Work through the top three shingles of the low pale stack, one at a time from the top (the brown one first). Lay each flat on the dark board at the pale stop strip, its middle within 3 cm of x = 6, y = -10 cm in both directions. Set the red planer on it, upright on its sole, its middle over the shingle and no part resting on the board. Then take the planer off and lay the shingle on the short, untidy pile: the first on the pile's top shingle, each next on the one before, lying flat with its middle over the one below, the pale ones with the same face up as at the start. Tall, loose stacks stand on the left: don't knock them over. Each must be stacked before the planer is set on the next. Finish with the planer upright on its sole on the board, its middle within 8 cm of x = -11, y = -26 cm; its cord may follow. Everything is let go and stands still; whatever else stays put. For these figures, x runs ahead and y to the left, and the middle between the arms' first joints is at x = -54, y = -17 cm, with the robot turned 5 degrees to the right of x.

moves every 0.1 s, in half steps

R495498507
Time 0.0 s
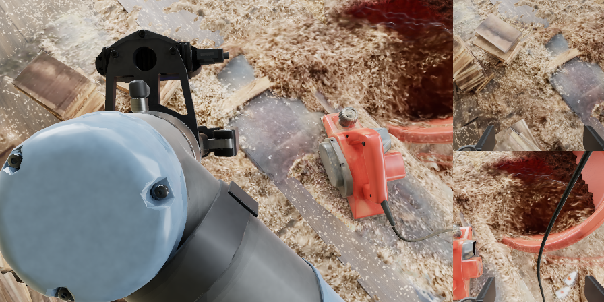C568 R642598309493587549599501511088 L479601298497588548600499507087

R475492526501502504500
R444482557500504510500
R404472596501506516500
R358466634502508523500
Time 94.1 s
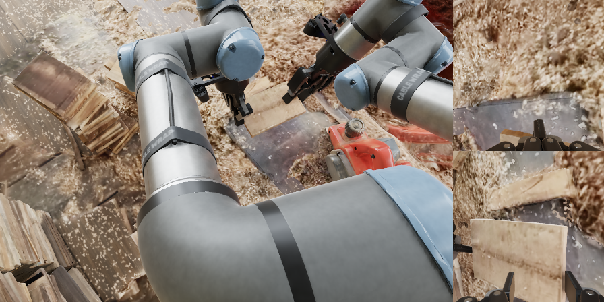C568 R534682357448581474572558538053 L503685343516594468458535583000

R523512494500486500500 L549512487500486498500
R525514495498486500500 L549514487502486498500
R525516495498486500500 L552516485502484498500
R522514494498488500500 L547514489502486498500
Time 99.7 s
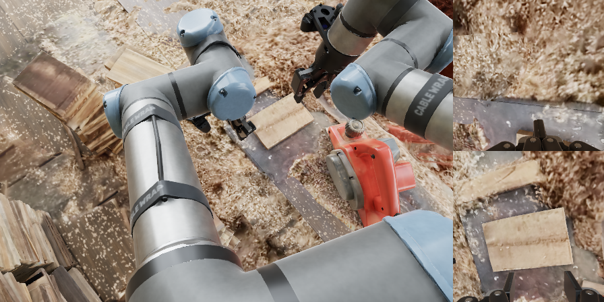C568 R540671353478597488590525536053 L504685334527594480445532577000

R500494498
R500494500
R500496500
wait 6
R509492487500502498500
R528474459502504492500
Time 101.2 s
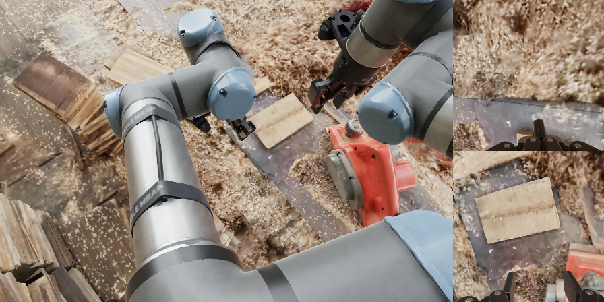C568 R550662339486599492593516533053 L504685334527594480445532577000

R635442349511514476500
R640456356511514476500
R630470374510512480500
R609480397509510483500
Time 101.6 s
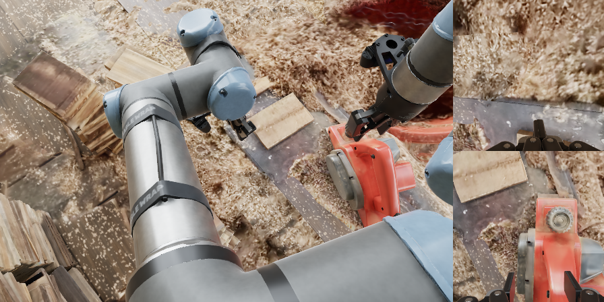C568 R567655321496600497596505528053 L504685334527594480445532577000

R579490428506506489500
R551496457505504493500
R527500477
R514502489
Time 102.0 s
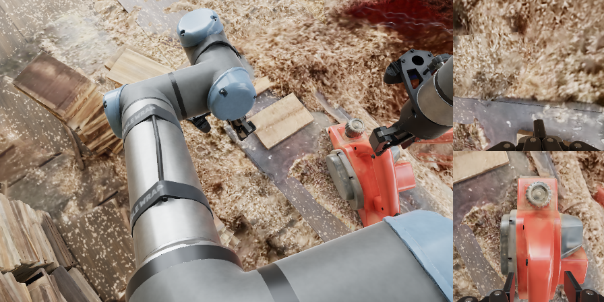C568 R574654314499600500597501526053 L504685334527594480445532577000

R507504493
R505504497
R502504498
hold
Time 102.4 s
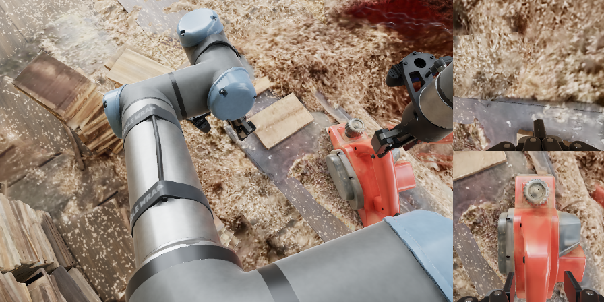C568 R575654314500600500597500525053 L504685334527594480445532577000

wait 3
R500512500
R502524500
R502526500
R502534500
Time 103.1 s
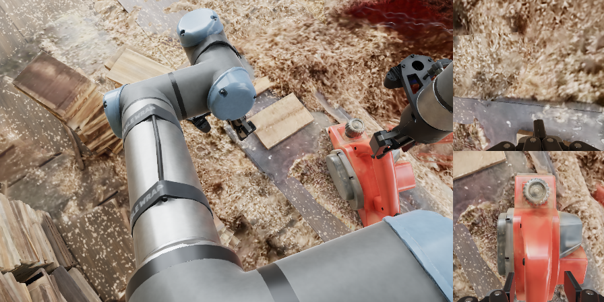C568 R575656314500600500597500525053 L504685334527594480445532577000

R502538500
R502536500
R502538500
R502542498
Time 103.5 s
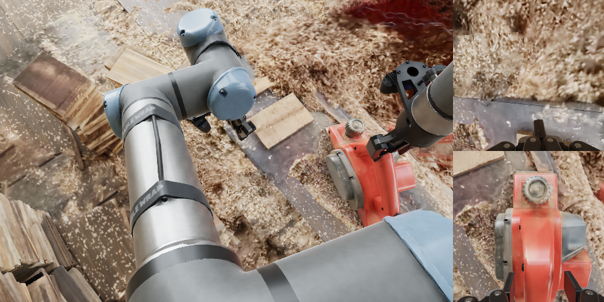C568 R575661314500600500597500525053 L504685334527594480445532577000

R502536498
R502538498
R502536500
R502536500
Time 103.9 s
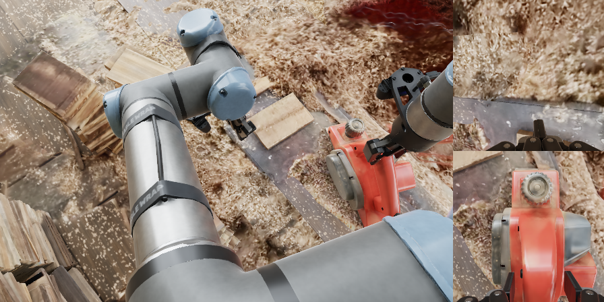C568 R575665314500600500597500525053 L504685334527594480445532577000

R502528500
R502524500
R502520500
R502514500
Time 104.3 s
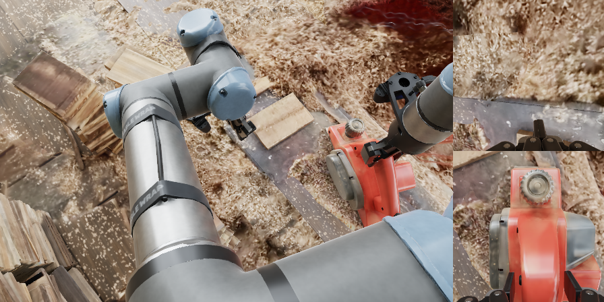C568 R575668314500600500597500525053 L504685334527594480445532577000

R500512500
R500508500
R500504500
R500502500498500500460
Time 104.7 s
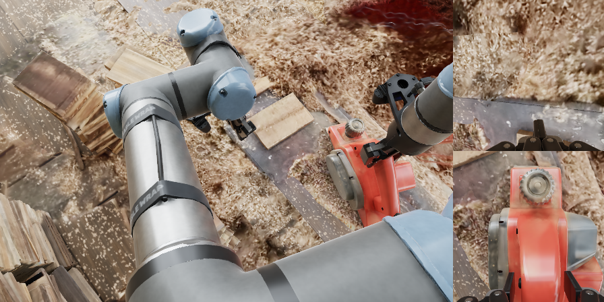C568 R575669314500600500597500525053 L504685334527594480445532577000

R500500500498500500460
R502500500498500500460
hold
R500498500500500500464
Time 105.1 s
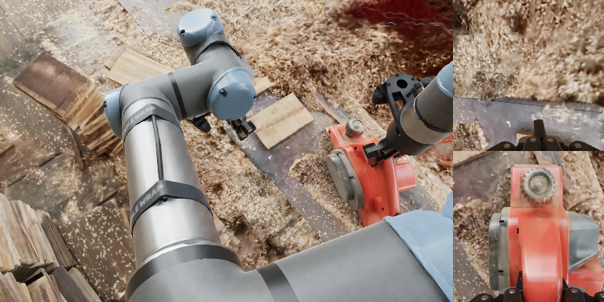C568 R575669314500600500597500525033 L504685334527594480445532577000

R502498500500500500468
R502494500502500500468
R502490500502500500468
R502478500
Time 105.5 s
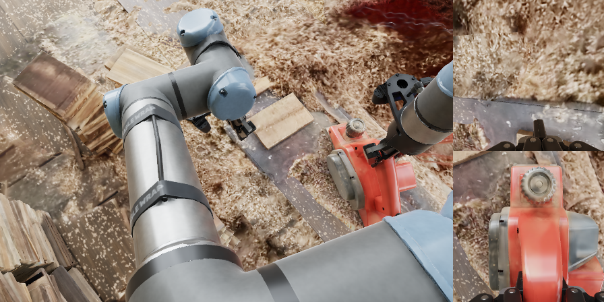C568 R576669314500600499597500525033 L504685334527594480445532577000

R500466502
R498454502
R495446503
R495450503
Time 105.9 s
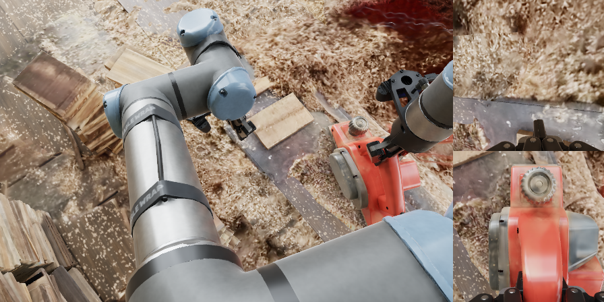C568 R576666313501600499597499525033 L504685334527594480445532577000

R495462503
R495472503
R495482503
R495486503
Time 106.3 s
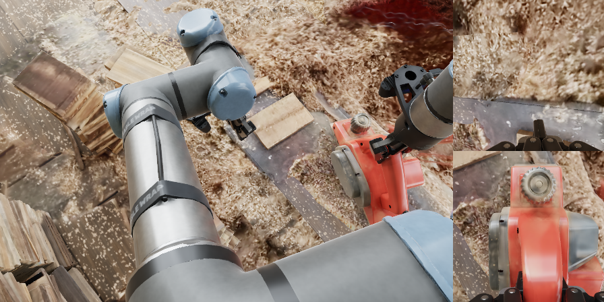C568 R576663313501600499597499525033 L504685334527594480445532577000

R495490503
R495490503
R495492503
R495492503
R495492503
R495492503
R495492503
R495492503
R496492501
R496492501
R496492501
R486492510
R476492518502498502490
R467492524502496502490
R460492529502494500490
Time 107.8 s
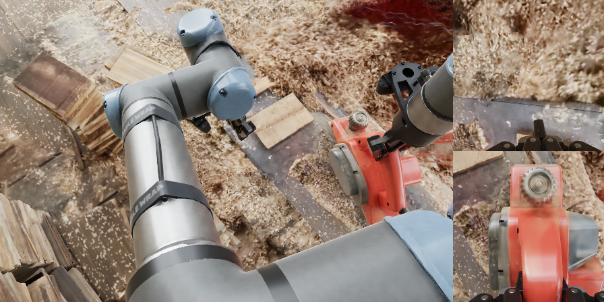C568 R574662315501600499597500526033 L504685334527594480445532577000

R465492524502494500490
R465492526502494500490
R465492526502492500490
R460492529502492502490
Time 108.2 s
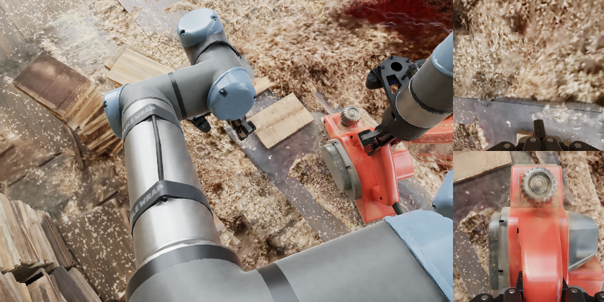C568 R571662318501600499596499528033 L504685334527594480445532577000

R457492531502492502490
R465494526502494502490
R463494525502494502490
R463494525500494502490
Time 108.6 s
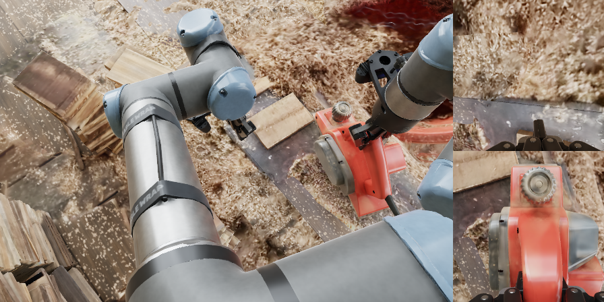C568 R567662321501600500595499531033 L504685334527594480445532577000

R460492529500492502490
R457492531502492502490
R465492526502494502490
R463492525502494502490
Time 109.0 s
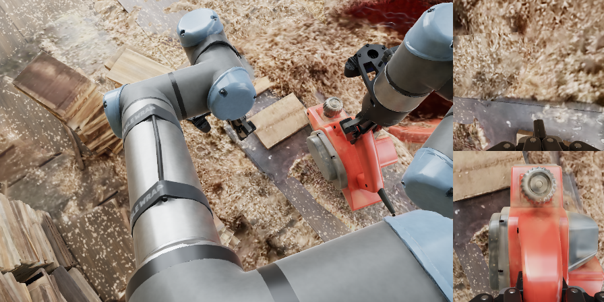C568 R563662324501600499594500534033 L504685334527594480445532577000

R463492525502494502490
R460492527502492500490
R456492528502492500490
R463492523502494500490
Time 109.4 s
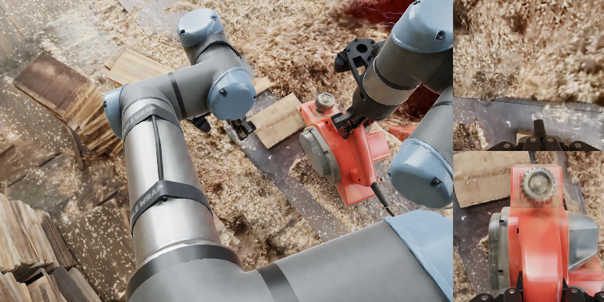C568 R559661327501600499593500536033 L504685334527594480445532577000

R463492525502494502490
R462492527502494502490
R460492529502492502490
R457492531502492502490
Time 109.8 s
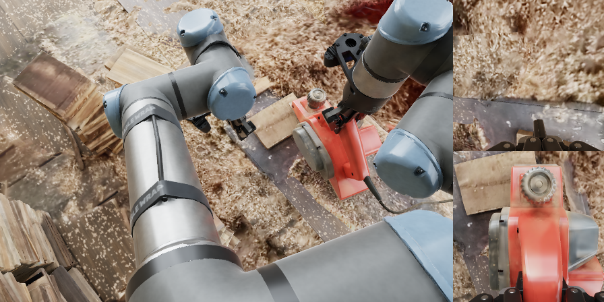C568 R555661330501600499592499539033 L504685334527594480445532577000

R465492524502494502490
R463492525502494502490
R463492525502494502490
R458492527502492502490
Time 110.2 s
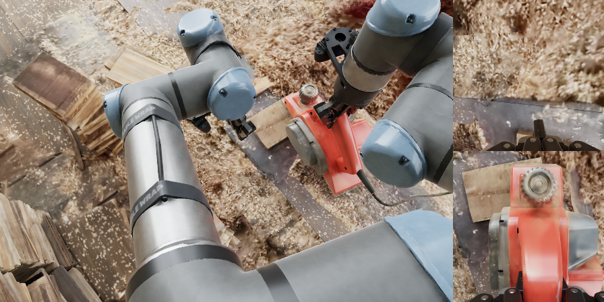C568 R551661333501600499591500541033 L504685334527594480445532577000

R456492528502492502490
R463492523502494500490
R463492525502494500490
R463492525502494500490
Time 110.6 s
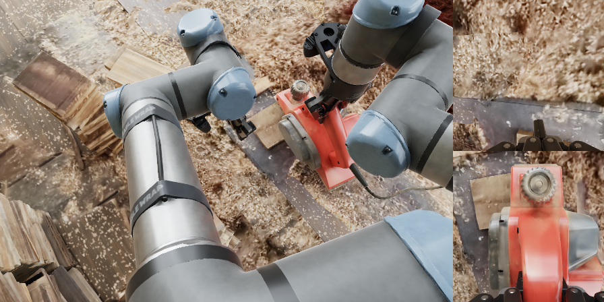C568 R548661336501600499590500543033 L504685334527594480445532577000

R460492529502492502490
R457492531502492502490
R465492524502492502490
R463492525502494502490
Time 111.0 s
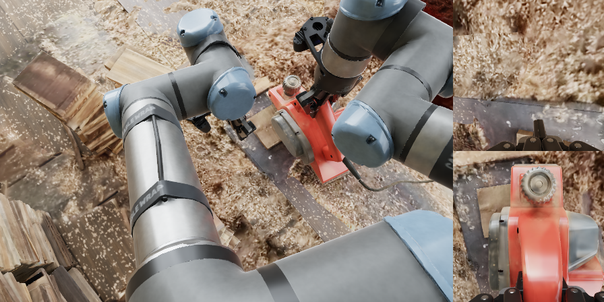C568 R543661339501600499589499546033 L504685334527594480445532577000

R463492525502494502490
R458492527502492502490
R456492528502492502490
R463492523502494502490
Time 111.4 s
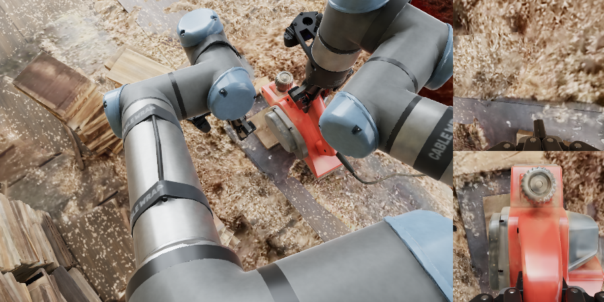C568 R539661343501600499587500548033 L504685334527594480445532577000

R463494523502494502490
R465494524502494502490
R463494523502494502490
R463494523502494500490
